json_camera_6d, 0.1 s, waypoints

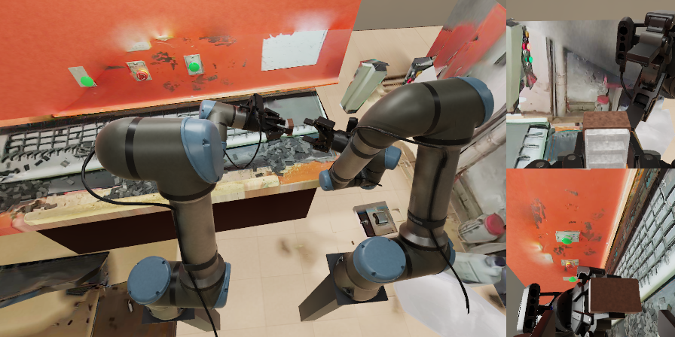R 181 -141 977, -86 -36 35, 11 55 83, 87. L 128 -153 1005, 94 12 33, 9 82 -56, 36. Camera 967, -1 -56 -83
{"right": {"position": [0.181, -0.141, 0.977], "rotation": [0.491, -0.755, 0.435, 0.108, 0.548, 0.829], "gripper": 0.087}, "left": {"position": [0.128, -0.153, 1.005], "rotation": [0.336, -0.554, -0.762, 0.088, 0.824, -0.560], "gripper": 0.036}}

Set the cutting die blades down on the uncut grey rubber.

{"right": {"position": [0.179, -0.141, 0.979], "rotation": [0.491, -0.755, 0.435, 0.111, 0.549, 0.828], "gripper": 0.088}, "left": {"position": [0.128, -0.153, 1.004], "rotation": [0.330, -0.554, -0.764, 0.087, 0.824, -0.560], "gripper": 0.000}}
